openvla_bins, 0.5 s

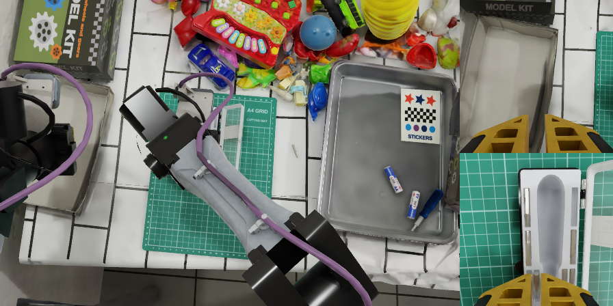R -59 -11 835, 7 -6 100, 99 9 -6, 2. L -255 -26 697, 0 -28 96, 100 1 0, 7. Camera 849, 0 -22 -98

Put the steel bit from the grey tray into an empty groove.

128 127 128 128 128 128 0 128 128 128 128 128 128 20
